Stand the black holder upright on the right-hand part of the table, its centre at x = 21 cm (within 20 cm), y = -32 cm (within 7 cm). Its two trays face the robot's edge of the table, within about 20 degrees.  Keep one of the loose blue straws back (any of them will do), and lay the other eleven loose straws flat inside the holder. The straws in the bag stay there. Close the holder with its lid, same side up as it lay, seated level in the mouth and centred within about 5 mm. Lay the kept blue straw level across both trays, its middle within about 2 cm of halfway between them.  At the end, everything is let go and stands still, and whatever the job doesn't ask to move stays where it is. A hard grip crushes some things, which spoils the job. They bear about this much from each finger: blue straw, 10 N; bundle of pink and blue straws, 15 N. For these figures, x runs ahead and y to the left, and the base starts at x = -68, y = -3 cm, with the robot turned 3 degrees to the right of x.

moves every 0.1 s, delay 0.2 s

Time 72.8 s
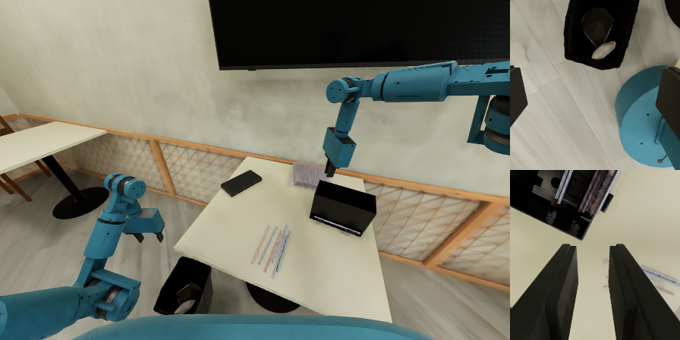C535 R569599388500600500502500400015e605512324 L395661356501600502600499502073e389636301 E500536

hold
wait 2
R497511503500495500500e497507505
R487538509500484498500e489525515
R475565511499474497500e480545523
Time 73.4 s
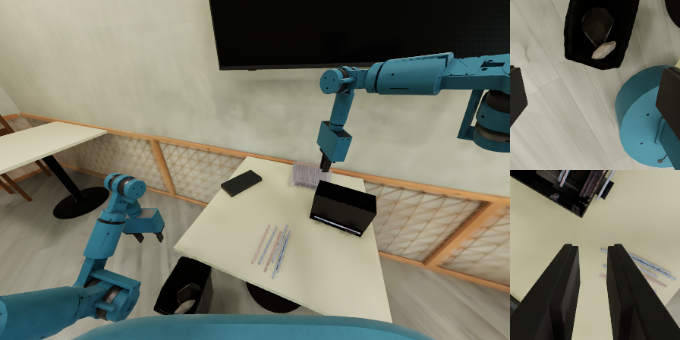C535 R565595388500600500506500400014e601511323 L395661356501600502600499502073e389636301 E500536

R467580507498469498500e476555524
R468574502498471499500e479551518
R477549498499481499500e486535511
R490520497499493500500e495514504
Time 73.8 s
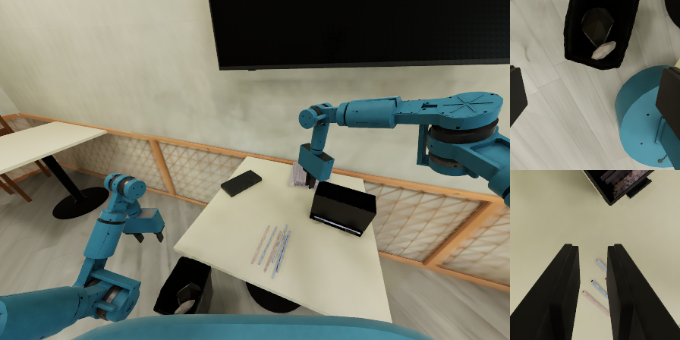C535 R555623393504600501545499411014e594528332 L395661356501600502600499502073e389636301 E500536

R498504499
hold
hold
hold
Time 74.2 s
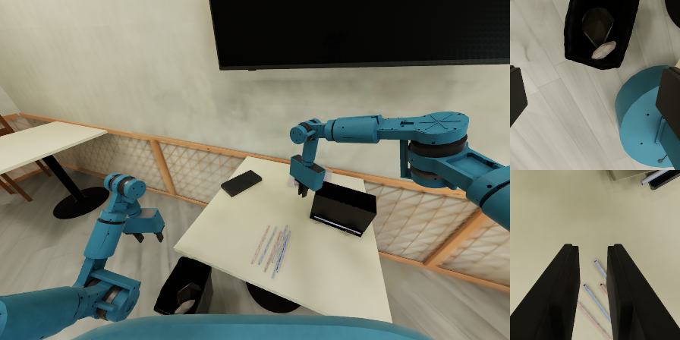C535 R551632393504600500555498417014e590537334 L395661356501600502600499502073e389636301 E500536

R498511499500495500500e501505502
R494537497500483500500e501523506
R489564492499472501500e502541509
R484577485498467502500e501551508
R483571481498470503500e501547505
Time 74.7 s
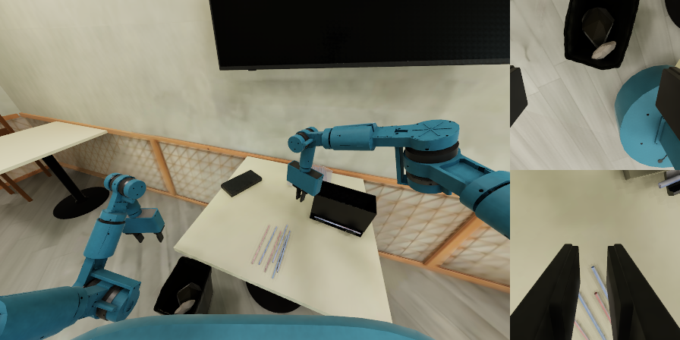C535 R549643392504600501570498429014e590543336 L395661356501600502600499502073e389636301 E500536

R488547484499481502500e502531502
R496518492500493501500e501512501
R499503498
hold
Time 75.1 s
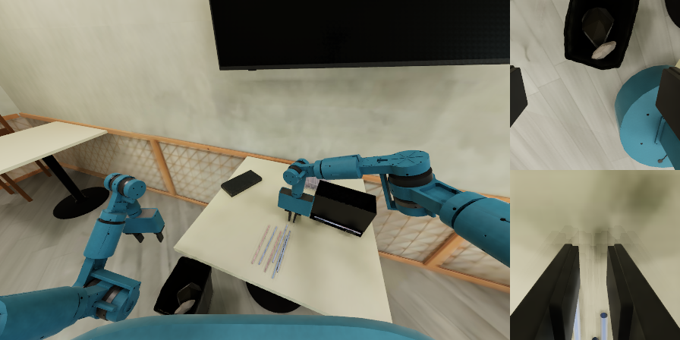C535 R543667386500600501591500459014e591559338 L395661356501600502600499502073e389636301 E500536

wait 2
R500501500
R499502500
Re490494499
R499502500e488492498
R500501502
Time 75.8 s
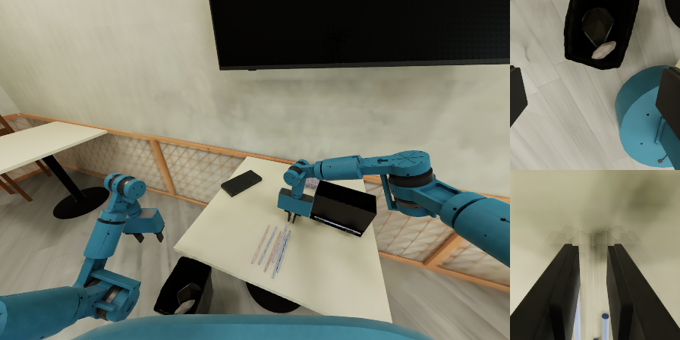C535 R543667386500600501591501460014e591559338 L395661356501600502600499502073e389636301 E500536

hold
R500502500
R500502500
R499501500e492497499
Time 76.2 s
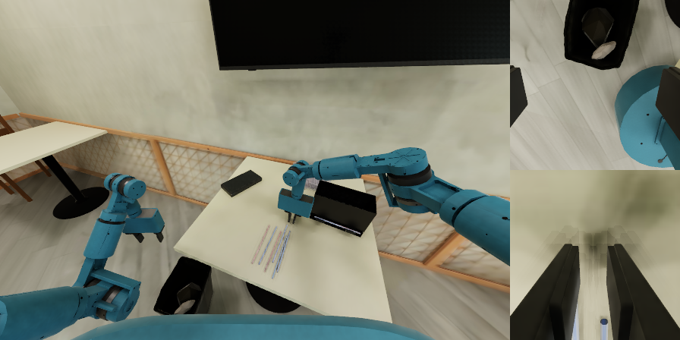C535 R543669386500600501591501459014e588557337 L395661356501600502600499502073e389636301 E500536

R499502500e491497499
R501501501
R500502500
R500502500
R500502500
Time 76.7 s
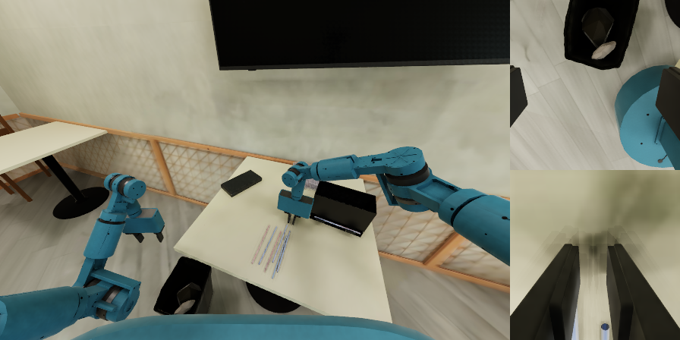C535 R543670386500600501591501459014e586557337 L395661356501600502600499502073e389636301 E500536

hold
R500501500
hold
R500501500
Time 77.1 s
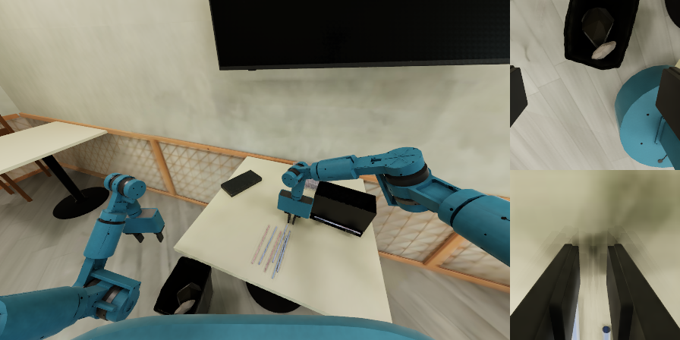C535 R543670386500600501591501459014e586557337 L395661356501600502600499502073e389636301 E500536

hold
R500502500
Re494499499
Re494499499
R500500500
R500501499
R500500500
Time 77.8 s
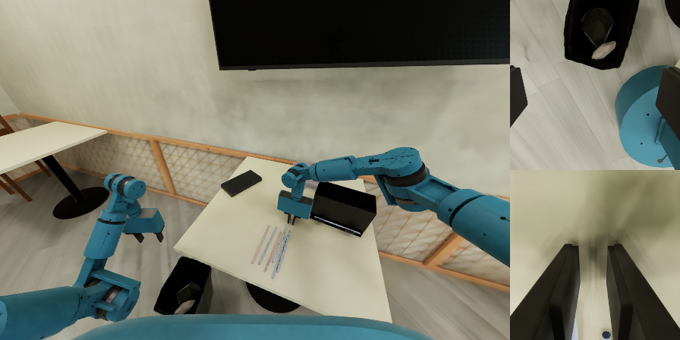C535 R543671386500600500591501459014e585557337 L395661356501600502600499502073e389636301 E500536

R500500500
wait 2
R499499499
R499499498
R497499493
R495500488
R496500489
R496500489
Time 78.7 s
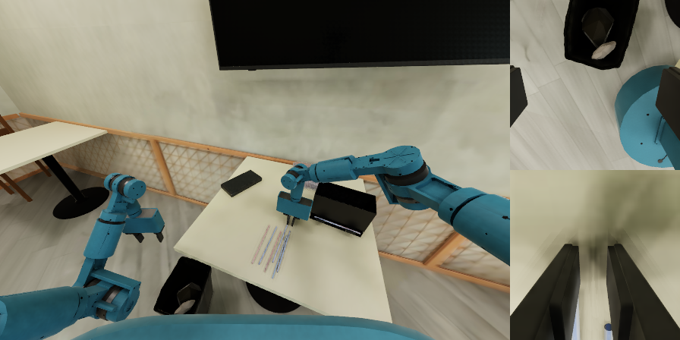C535 R542671385500600501592501460014e585556337 L395661356501600502600499502073e389636301 E500536

R495500488
R495500488
R495499489
R495499488
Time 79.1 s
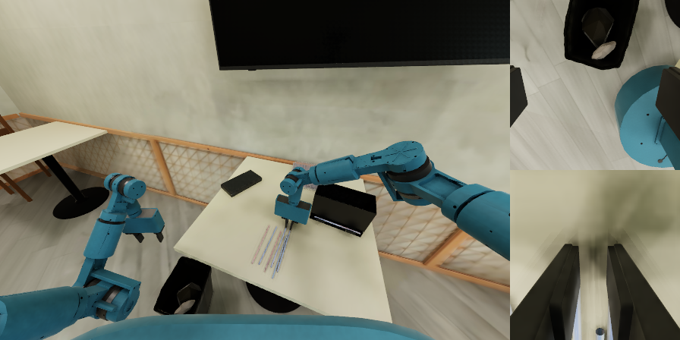C535 R539671380499600501592501460014e585553337 L395661356501600502600499502073e389636301 E500536

R495500489
R498495495
R500489499
R497492495500500500516
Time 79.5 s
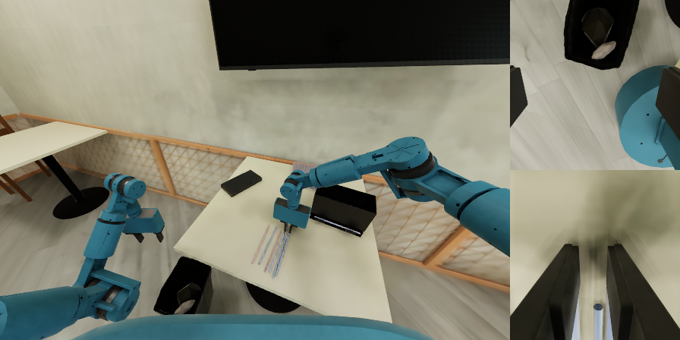C535 R537671375499600501592501460014e584550336 L395661356501600502600499502073e389636301 E500536

R494497490500500500516
R494499488500500500506
R494499488
R494499488
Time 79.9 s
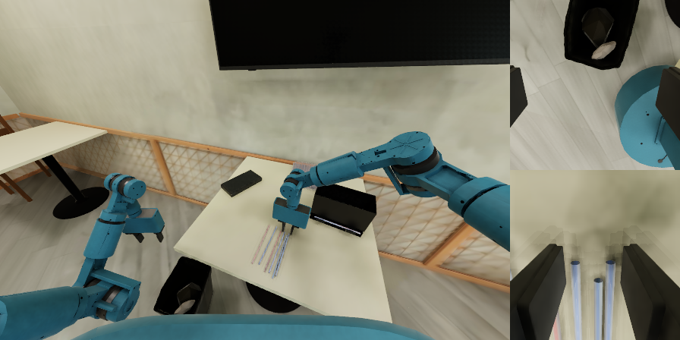C535 R536668372499600501591501460030e584547336 L395661356501600502600499502073e389636301 E500536

R494499488
R495499490
R495499490500500500516e500499500
R494500489500500500516e500499500
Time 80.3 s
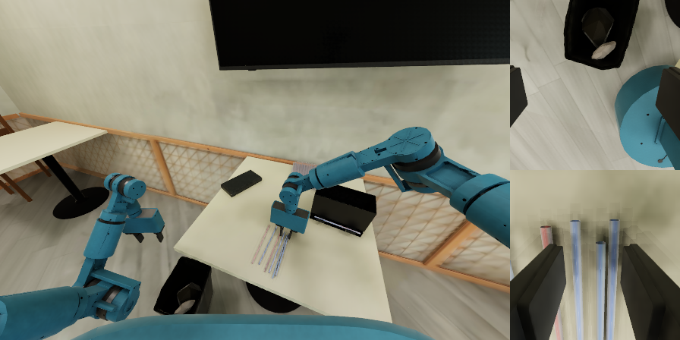C535 R533668367499600501591501459030e583545335 L395661356501600502600499502073e389636301 E500536

R494500488500500500505
R494500488
R495499489
R495500490
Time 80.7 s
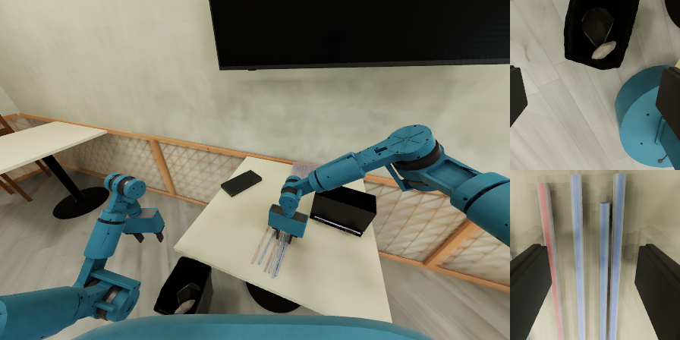C535 R531668362499600501591501459045e582543334 L395661356501600502600499502073e389636301 E500536

R496500492
R497499493
R497499493
R497500495e502503501
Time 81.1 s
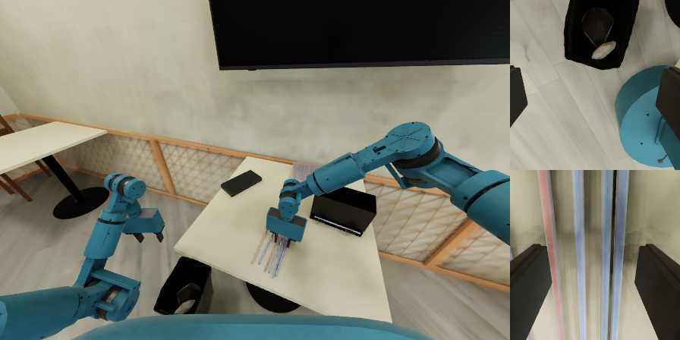C535 R529668358499600501591501459045e580542334 L395661356501600502600499502073e389636301 E500536

R498500496500500500513e503503501
R497501494499500500513
R497500495
R498500496
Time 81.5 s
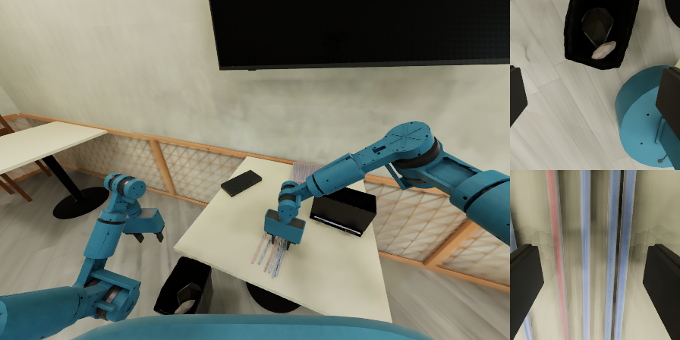C535 R527667355499600501592501460054e579541334 L395661356501600502600499502073e389636301 E500536

R499500496
R498499496
R498499497
R499500497
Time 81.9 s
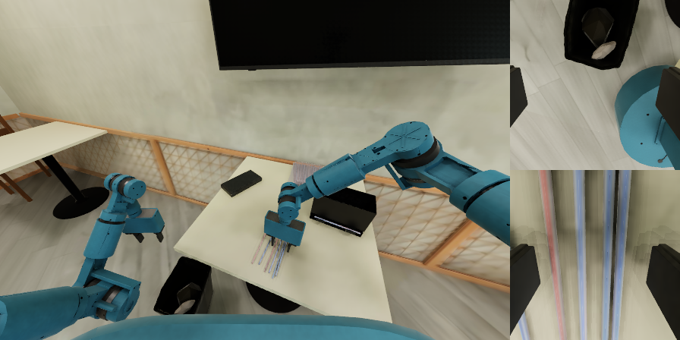C535 R526668353500600500591500459058e579541333 L395661356501600502600499502073e389636301 E500536

R499500498e504503502
R499500498e505504502
R499501497
R499500498
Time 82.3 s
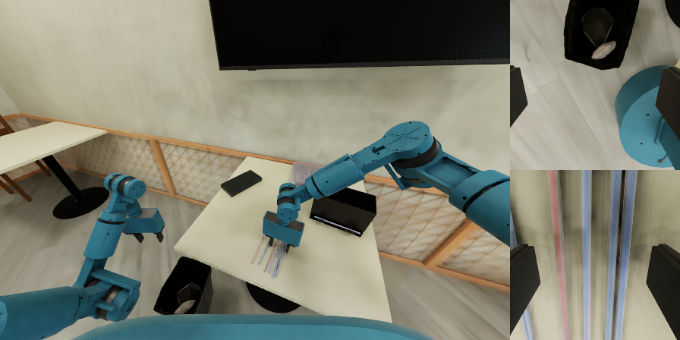C535 R525667352500600501592501460058e578541333 L395661356501600502600499502073e389636301 E500536

R499500498
R499500497
R499499498
R499500498
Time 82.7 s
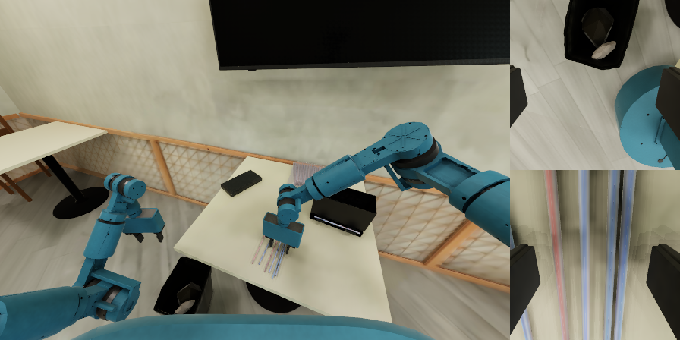C535 R525667352500600501592501460058e579542334 L395661356501600502600499502073e389636301 E500536

R499500498
R499500498e504504502
R499500498e505504502
R498500497
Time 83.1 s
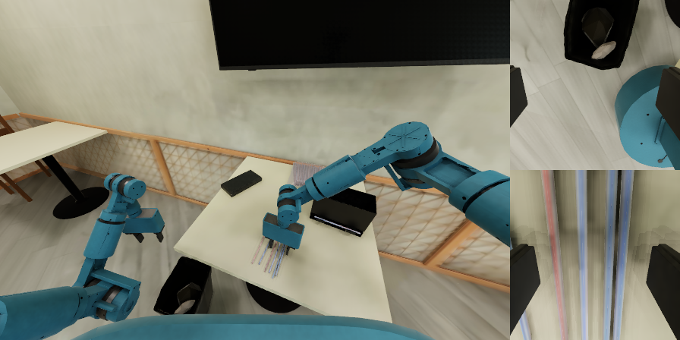C535 R525667351500600501592501460058e579542334 L395661356501600502600499502073e389636301 E500536

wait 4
R500501500
R500502500
R500502500
R501502500
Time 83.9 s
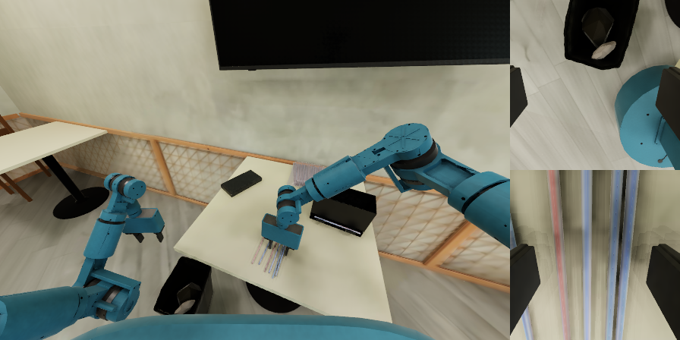C535 R524667350500600501592501460058e579542334 L395661356501600502600499502073e389636301 E500536

R501503500
R501503500500501500500
hold
hold
